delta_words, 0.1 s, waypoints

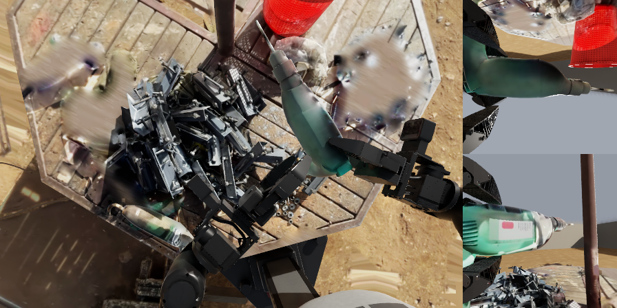R 184 437 39, -92 -5 38, -6 100 0, 82. L 158 439 15, 68 -3 73, -3 -100 -2, 92. Camera 752, 3 100 3, 100 -3 0

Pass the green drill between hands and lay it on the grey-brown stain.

R left 1 near 1 tipnear 1 close 41 L left 11 down 18 near 7 tipnear 3 tipleft 3
